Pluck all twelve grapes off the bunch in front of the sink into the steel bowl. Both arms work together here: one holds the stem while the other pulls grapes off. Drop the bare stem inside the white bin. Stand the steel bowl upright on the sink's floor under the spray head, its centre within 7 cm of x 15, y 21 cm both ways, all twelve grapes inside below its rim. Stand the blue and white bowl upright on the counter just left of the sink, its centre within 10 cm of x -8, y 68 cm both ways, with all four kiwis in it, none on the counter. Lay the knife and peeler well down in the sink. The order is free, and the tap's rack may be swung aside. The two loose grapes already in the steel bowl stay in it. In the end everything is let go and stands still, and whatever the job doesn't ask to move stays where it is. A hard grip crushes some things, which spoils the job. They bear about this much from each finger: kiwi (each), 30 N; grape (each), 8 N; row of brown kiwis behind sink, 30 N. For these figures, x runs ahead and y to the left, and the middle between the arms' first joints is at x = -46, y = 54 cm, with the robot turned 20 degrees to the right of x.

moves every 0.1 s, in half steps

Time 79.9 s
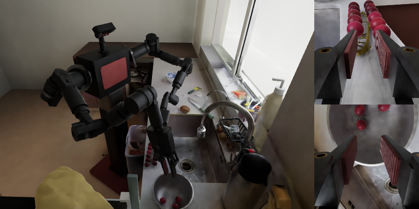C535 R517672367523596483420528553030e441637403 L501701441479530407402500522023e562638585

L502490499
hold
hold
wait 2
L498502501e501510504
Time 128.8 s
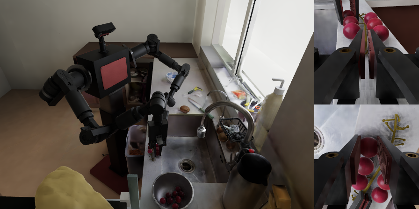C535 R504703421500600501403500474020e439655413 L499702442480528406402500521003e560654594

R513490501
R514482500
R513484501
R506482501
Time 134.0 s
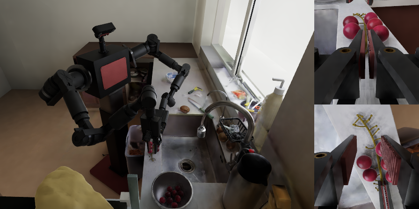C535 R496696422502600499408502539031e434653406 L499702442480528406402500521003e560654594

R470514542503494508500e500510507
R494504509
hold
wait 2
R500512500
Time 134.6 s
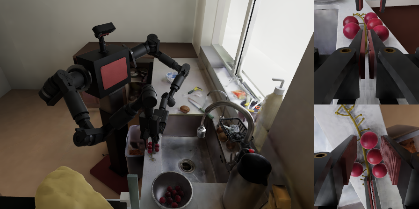C535 R494698426500600500407500537031e434655406 L499702442480528406402500521003e560654594

R497524499
R497520499
R500520500500500500495
R500522500500500500495
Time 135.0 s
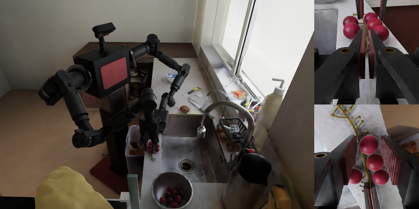C535 R493702425500600500407499537030e432657406 L499702442480528406402500521003e560654594

R498518501
R498510501500500500492
R500504500500500500493
R494500502500500500495
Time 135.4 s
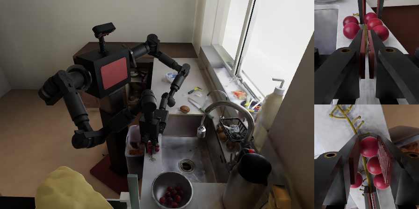C535 R493703425500600500407500537021e431658406 L499702442480528406402500521003e560654594

R487498502
R484500501e491498487
R484500501e491496487
R488500501
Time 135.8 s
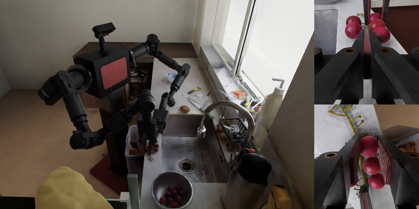C535 R491703426501600501407500537021e430658405 L499702442479528406402500521000e560653594

R487490502
R482480502
R488484501
R497484499
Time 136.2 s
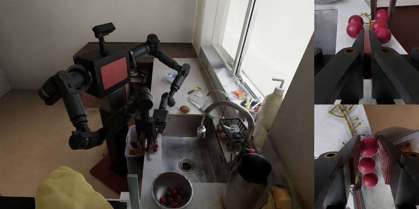C535 R488701426500600500407500537021e429658404 L499702442479528406402500521000e560653594

R500478500
R500484500e503482491
R500496500e500488490
hold
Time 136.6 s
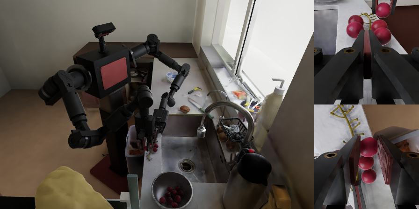C535 R488698426500600500407500537021e430655403 L499702442479528406402500521000e560653594

hold
hold
R517494489501502497500e506494501
R557480456498506489500e512484499
R601460410496514481500e520472501
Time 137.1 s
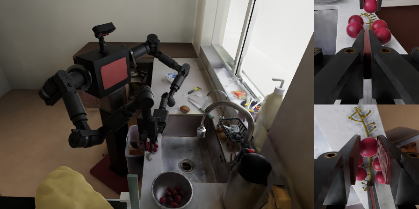C535 R496696420505600499408504539021e432653403 L499702442479528406402500521000e560653594

R625444364494520473500e526462499
R624434326491522472500e528454498
R600434306487520477500e529448500
R568442308486518483500e527448501
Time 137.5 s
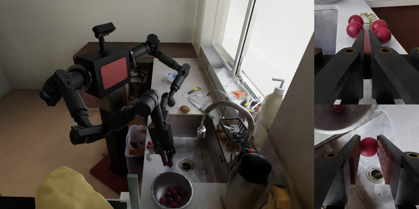C535 R518684385521597490415523548021e437645403 L499702442479528406402500521000e560653594

R536458330488514489500e522454500
R513474370491510497500e516462499
R503486423494506499500e510474500
R500494471e506490501
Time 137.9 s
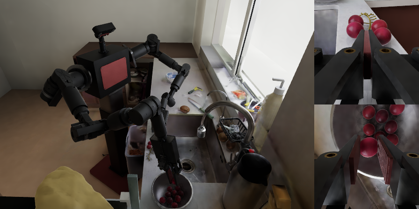C535 R522679362524596483419529551021e440638403 L499702442479528406402500521000e560653594

R500498493
hold
hold
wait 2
R508520487e499506503
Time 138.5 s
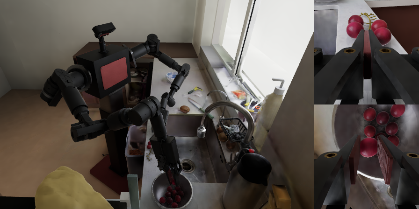C535 R522679361524595482419530551021e440639403 L499702442479528406402500521000e560654594

R527560458497504495500e498524508
R534594436497506492500e497538514
R522586447497504495500e496534512
R507544478e497518507
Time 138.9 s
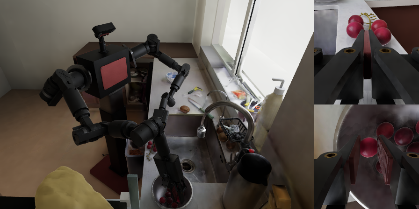C535 R527694351527594479422534552021e439643405 L499702442479528406402500521000e560654594

R501512497
hold
hold
hold
R501498502500500500512 L500494500
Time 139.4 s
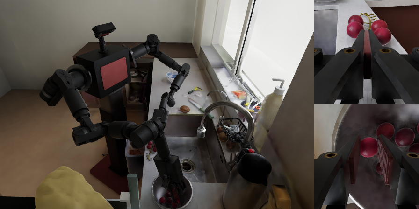C535 R527695351527594479422534552022e439644405 L499702442479528406402500521000e560653594

R501498502500500500512 L500484500
R500496500500500500510 L506486505500500500524
R500494500 L514492510500500500524
R499484506 L520496511499500498522
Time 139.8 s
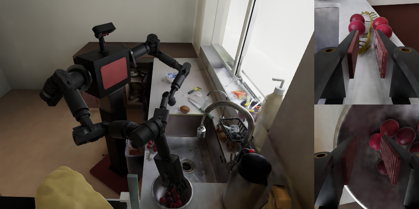C535 R527694351527594479422534552031e440644405 L501702444479529407402500522021e561652595

R496476512501498502500 L518498512499500498505
R497484509 L511498505
R498484508500496500500 L506502501
R496480512501496502500 L502508499
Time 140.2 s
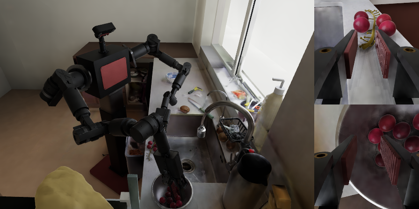C535 R526690353527594480421533551031e440642405 L503702445479529407402500522023e562652597

R497484509 L500506500
R497482509500498500500
R496480512499496503500
R497484509 L501496497
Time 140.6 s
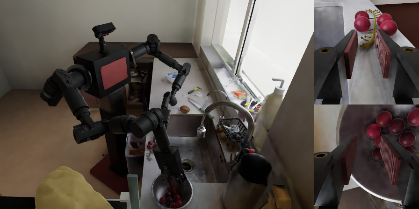C535 R526686356526595481419532549031e441641405 L503703445479529406402500521023e561653597

R500484510 L501496497
R497482509500496500500
R497484509
R497484509
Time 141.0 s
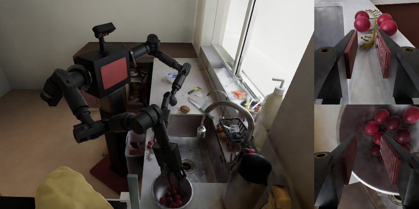C535 R525684357526595482418531548031e441640405 L503703445479529406402500521023e561653597

R497484509501498502500
R498486508
R497488507
R497490507500498500500
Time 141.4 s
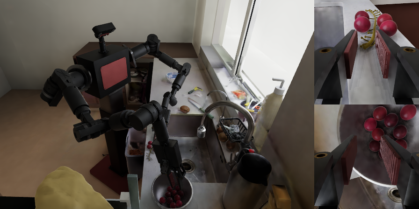C535 R524681359525595482417531547031e442638405 L503703445479529406402500521023e561653597

R499490506
R499490506501498502500
R499490506
R498490504
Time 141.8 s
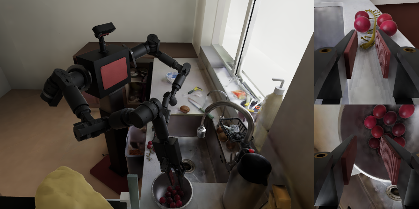C535 R524679360525595483416530546031e442637405 L503703445479529406402500521023e561653597

R498492504500498500500
R498496504
R499496503
R499496503
